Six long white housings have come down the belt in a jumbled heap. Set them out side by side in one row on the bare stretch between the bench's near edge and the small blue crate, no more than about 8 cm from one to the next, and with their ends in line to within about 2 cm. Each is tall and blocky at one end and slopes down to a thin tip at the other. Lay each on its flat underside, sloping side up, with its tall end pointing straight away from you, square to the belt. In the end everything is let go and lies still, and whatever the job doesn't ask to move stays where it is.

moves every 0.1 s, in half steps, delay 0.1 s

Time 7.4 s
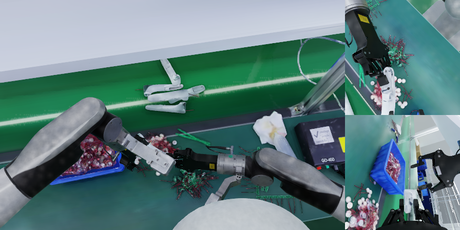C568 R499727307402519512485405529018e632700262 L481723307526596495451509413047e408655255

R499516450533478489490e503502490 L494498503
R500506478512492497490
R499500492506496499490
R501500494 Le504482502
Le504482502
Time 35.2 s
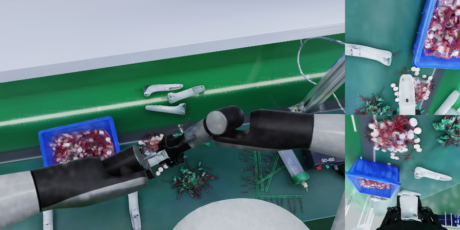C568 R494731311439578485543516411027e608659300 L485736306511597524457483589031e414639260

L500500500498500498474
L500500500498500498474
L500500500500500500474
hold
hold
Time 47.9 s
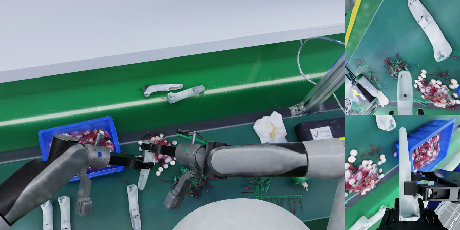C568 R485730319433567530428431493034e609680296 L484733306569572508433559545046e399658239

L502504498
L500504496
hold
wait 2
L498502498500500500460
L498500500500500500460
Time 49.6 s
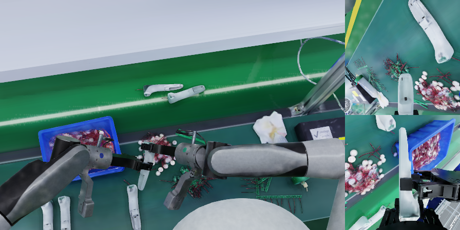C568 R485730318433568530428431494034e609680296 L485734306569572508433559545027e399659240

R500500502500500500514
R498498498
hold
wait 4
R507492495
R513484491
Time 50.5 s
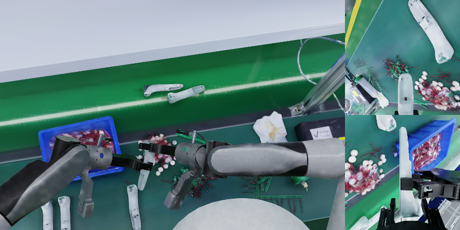C568 R485730318433568530428431494049e610680296 L485734306569572508433559545027e399659239

R535474494498506504500 L489504493498496504490
R553466493495510508500 L475508485495492510490
R570486527484530518500 L443516464490482521490
R578508558473548529500 L419524447485476531490
R585532577466558533500 L402528438482472536490
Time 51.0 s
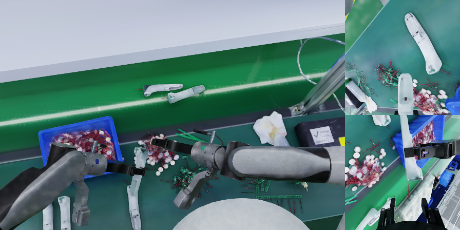C568 R496724321430563535436424510049e620679289 L476738301559580510423553535027e397658233

R584540585464564537500e549542435 L398530437482470540490
R576546584462566538500e530548445 L398530435482468540490
R566550579460566538500 L398528433482470538490
R549546573460564538500 L398530433482470538490
R535542568462564540500 L398532435482468538490
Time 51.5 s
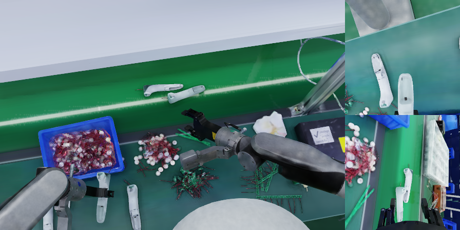C568 R515732343437554556488422561049e629690276 L449746283523597506403522502027e395656218

R516542558464564541500 L417542445485474531490
R503544551462564540500 L436550457489480525490
R484544541461564542500e405614468 L463564472492488515490
R474542540461564542500e377618461 L487572487496496504490
R457546528459564544500 L499558492
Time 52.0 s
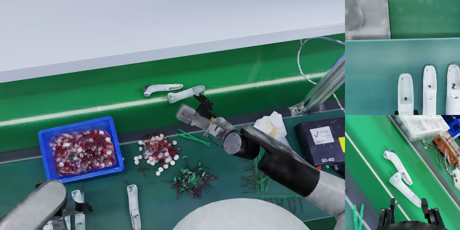C568 R518741359456555571554453569049e613710271 L432759273500600499402500483027e395658215

R449542527461564544500 L499540492e501518514
R444536518466556541500 L500520498e501516506
R448532515468548535500 L502510498
R465520506480528522500
R480512500491512511500
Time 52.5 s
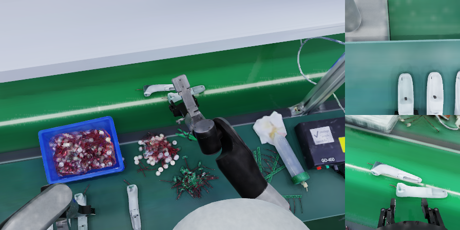C568 R508749366474564572592494539049e578726262 L431766272500600497401499483027e395660218

R496506502498506502500e503496510
R498504498e513496511
R504500502
hold
hold
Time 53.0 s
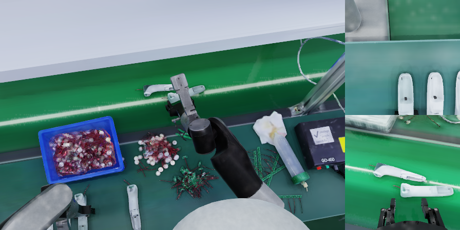C568 R506750366475565571593497536049e575726263 L431766272500600497401499483027e395660218

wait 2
R500504504498500502500 L500498500500500500514
R499506506 L500498500500500500508
R496518522500498504500 L500500500500500500506
R489534533498496504500e520482538
R490540541e513476546 L500496500
R493534548502500498500 L500492498
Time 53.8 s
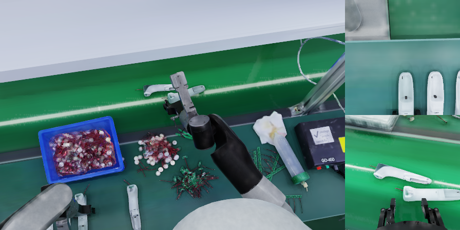C568 R504756370472566569593501537049e576724267 L431766273500600497402499483035e395660218

R489526533 L500468498
R490518521 L500446498
R491506511 L500440504
R494502503 L500442504
R494500501e509492511 L500462502
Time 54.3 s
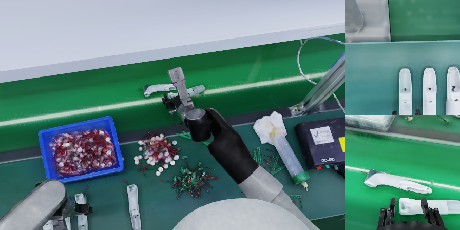C568 R503761377472566570593500537049e575721272 L432756272500600497402499483035e395659214

R494498499e513492513 L498482502
R504496504 L500494498
hold
hold
hold
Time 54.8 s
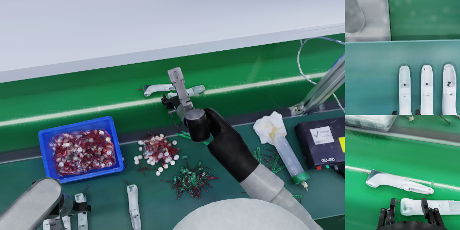C568 R502761377472566570593500537049e576720274 L432753273500600497402499483035e395658212

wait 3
R500500500500500500460
R500500500500500500460
R500500500500500500464
R502500500500500500473
R502500500500500500473
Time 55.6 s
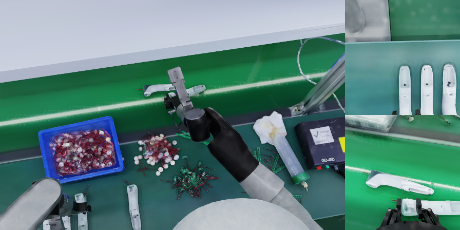C568 R502761377472566570593500537027e576720274 L432753273500600497402499483035e395658212

R500500500500500500473
hold
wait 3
R500496498 L500500500500500500512
R500490496 L500500500500500500512
R508468485 L500500500500500500508
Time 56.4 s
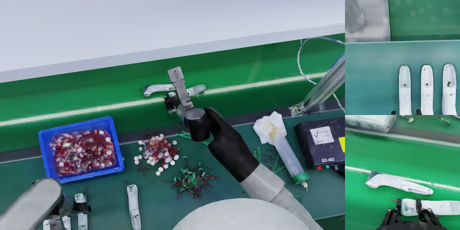C568 R502760377472565570593500537027e577720274 L432753273500600497401499483041e395658212

R515448475
R512442463504486498490 L504494522506510501500
R509446451508474497490e567500495 L508488543512520501500
R507468434515456489490 L520474580522538500500
R500486422522440486490 L529462606530554501500
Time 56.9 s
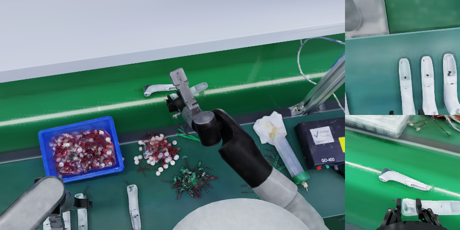C568 R503747368463563568586497551027e587719272 L433751279500600504400500494046e395658215

R506498418524434482490 L545450607532564503500
R506496420526432481490 L558446600532570503500
R504494422528430481490 L576444580529578507500
R502494422526430483490 L584444561525580513500
R504494422526432483490 L595448536522584518500
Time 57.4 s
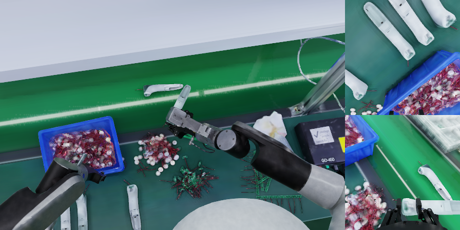C568 R501745345432556547538472588027e615706276 L447738303506595530417488555046e396656225

R502492422526432483490 L599452518520586522500
R500494420526432483490e523462510 L601464496513584531500
R498490423526432485490e511474511 L598470488514582540500
R496492419524432484490 L591478479511578545500
R496492423526432485490 L579484474509574549500
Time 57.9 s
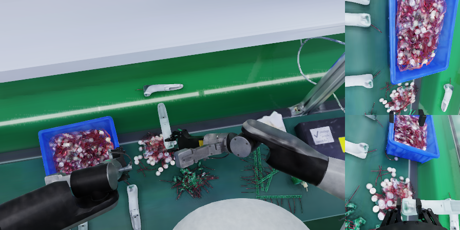C568 R500743322421560511473450582027e623694280 L471728306506592539484463591046e403645243

R496492423526430485490 L565484478506568555500e618380607
R494490421526430487490 L554484483508560559500e651370596
R491490431523440488490 L535482496511546549500
R492492441519448488490e465502525 L522488496506532539500
R494492463513466493490e474508513 L510494497502516520500
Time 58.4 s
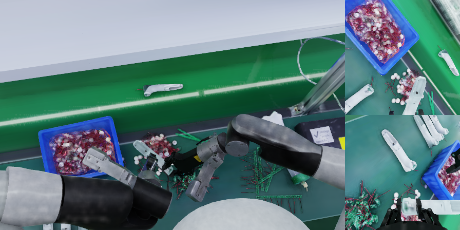C568 R499742302433571480427443538027e618689287 L484724301486588546547465581046e430622264

R491492485506486501490 L506498503501506506500e542464498
R498500496 Le527472493
L497496506
hold
hold
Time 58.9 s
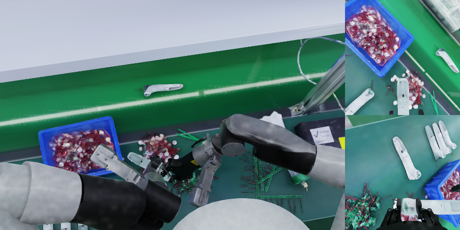C568 R498741298436573476423442528027e615690288 L485724301483587547553467578046e439615265

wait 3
L500506500
L498510502
L493532509e525500513
L490550517498498502500e534506522
L486548519
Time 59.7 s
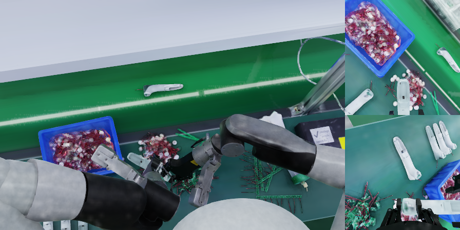C568 R498741298436573476423442528027e615690288 L485728303484587547553467579046e441616267

L490542515
L495526510
L498512502e518492502
Le516488498
L500498504
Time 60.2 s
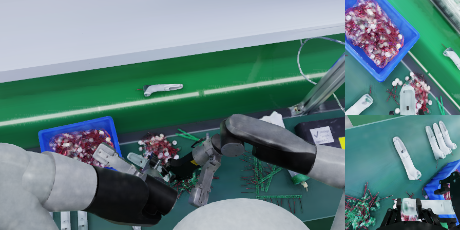C568 R498741298436573476423442528027e615690288 L483735305483587546552469579046e445618271

hold
hold
hold
L500500500500500500460
L500500500500500500460
L500500500500500500467
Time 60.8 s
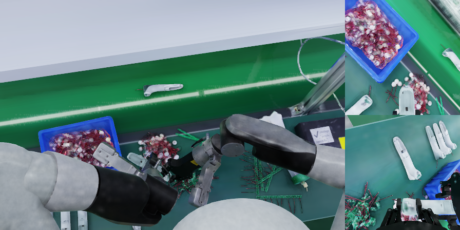C568 R498741298436573476423442528027e615690288 L483735306482587546552469579030e446618271

L500500500500500500474
L500500500500500500474
L500500500500500500474
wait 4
R500500500500500500520
R500500500500500500520
R500500500500500500516
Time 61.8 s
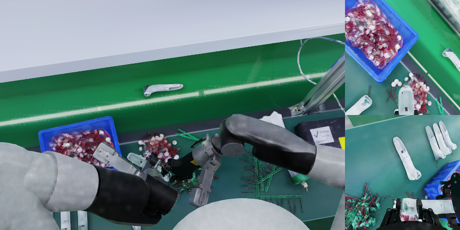C568 R498741298436573476423442528036e615690288 L483735306482587546552469579026e446618271

hold
hold
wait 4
R510488503
R519478506
R531468529498510498500 L499506492497494490490
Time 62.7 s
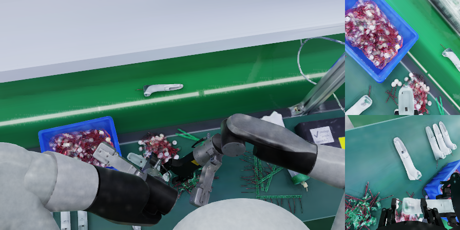C568 R499741298437573475423443528046e616690288 L483735306482587546552469579026e446618271

R537464548496518498500 L497510486494486479490
R523484587494538495500 L488516477490470461490
R508510615493554493500 L485518472487458446490
R499522627488562495500 L472512475486446440490
R493526628486564495500 L466506482486440440490
